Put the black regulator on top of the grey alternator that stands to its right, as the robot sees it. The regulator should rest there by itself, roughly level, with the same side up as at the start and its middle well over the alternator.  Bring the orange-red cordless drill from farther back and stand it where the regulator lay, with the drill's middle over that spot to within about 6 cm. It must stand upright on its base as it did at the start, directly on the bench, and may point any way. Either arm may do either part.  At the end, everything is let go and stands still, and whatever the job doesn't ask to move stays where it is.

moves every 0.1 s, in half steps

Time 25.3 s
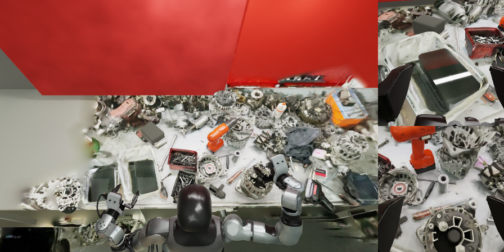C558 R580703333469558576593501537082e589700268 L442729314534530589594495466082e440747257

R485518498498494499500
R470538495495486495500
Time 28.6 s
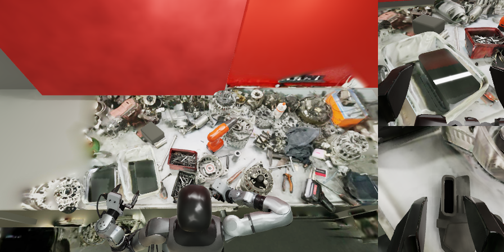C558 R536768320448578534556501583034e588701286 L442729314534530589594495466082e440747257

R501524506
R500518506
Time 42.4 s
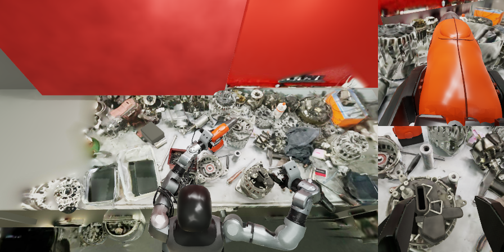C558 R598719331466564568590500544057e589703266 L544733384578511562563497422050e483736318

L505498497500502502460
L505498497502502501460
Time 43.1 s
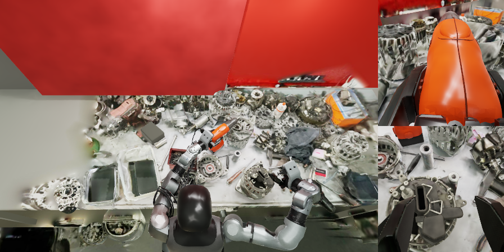C558 R598719331466564568590500544057e589703266 L545733384578512562562499422050e483735318

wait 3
L499488502
L499478504
L501454506
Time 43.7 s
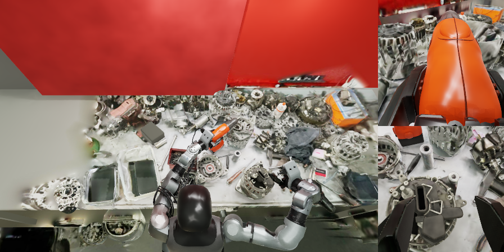C558 R598719331466564568590500544057e589703266 L545733384578514561562499421050e483734318

L500430508
L499396504502500493490
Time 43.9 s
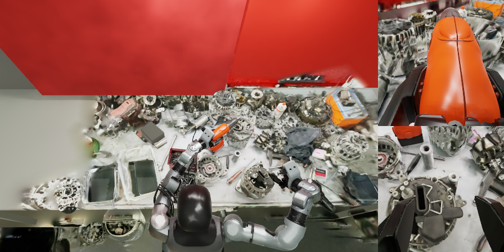C558 R598719331466564568590500544057e589703266 L545732384577520560562498421050e484731319

L498364500508500490490
L497342497514500484490
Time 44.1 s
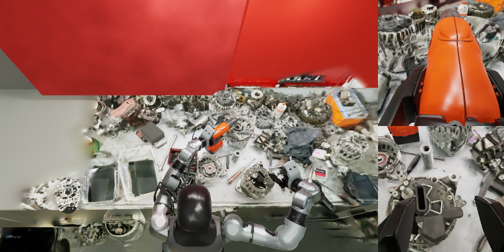C558 R598719331466564568590500544057e589703266 L544730384576525560562496422050e484728320

L498326492520500480490
L498342486520502480490
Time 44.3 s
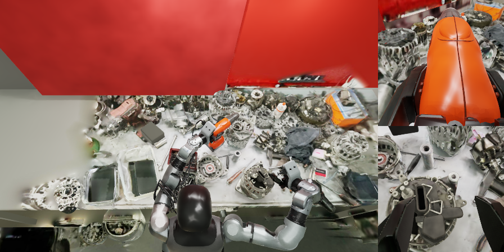C558 R598719331466564568590500545057e589703266 L544718383577522560562497422050e484722321

L498366486516502483490
L496400491515500486490
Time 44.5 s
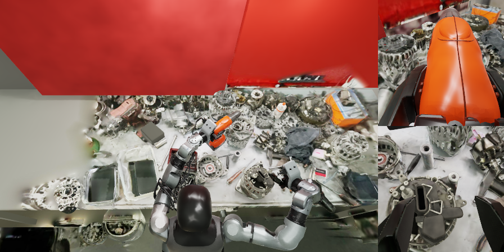C558 R598719331466564568590500545057e589703266 L544713382577523560562496422050e484719321

L497416497515500486490
L498422499519500485490
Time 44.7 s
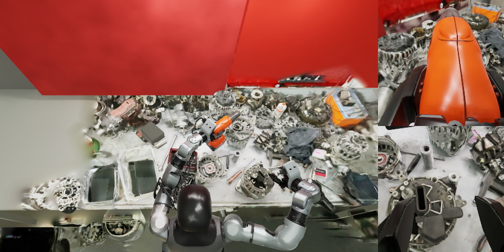C558 R598719331466564568590500545057e589703266 L544714382577524560562496422050e484718321

L500420498518500483490
L501416496520500482490
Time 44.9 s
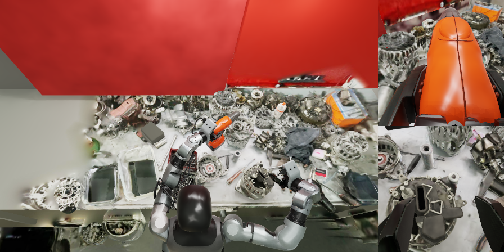C558 R598719331466564568590500545057e589703266 L544713383576524560563495422050e484718321

L501416496520500482490
L503428495519502485490
